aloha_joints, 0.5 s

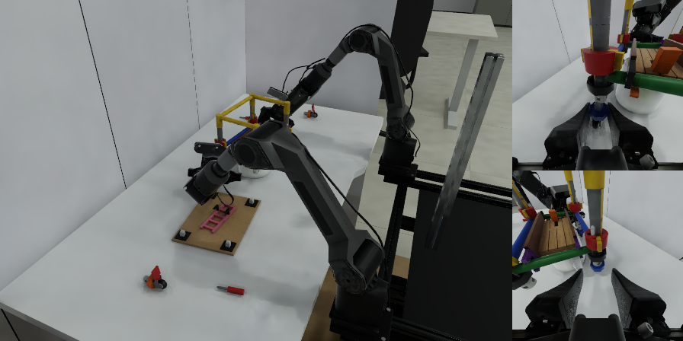R joints -7 114 -56 -91 -57 42, 405 -182 71, 42 79 -44, 88 -48 -1, 47. L joints -13 131 -77 81 -56 -40, 444 26 39, 26 -90 -34, -96 -27 -2, 27. Camera -31 842 643, 34 -77 -55, -91 -41 0
[-0.224, 2.278, -1.348, 1.418, -0.977, -0.706, 0.27, -0.118, 1.983, -0.971, -1.596, -1.002, 0.732, 0.47]

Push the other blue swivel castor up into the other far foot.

[-0.232, 2.292, -1.351, 1.395, -0.987, -0.699, 0.17, -0.118, 1.983, -0.971, -1.596, -1.002, 0.732, 0.48]
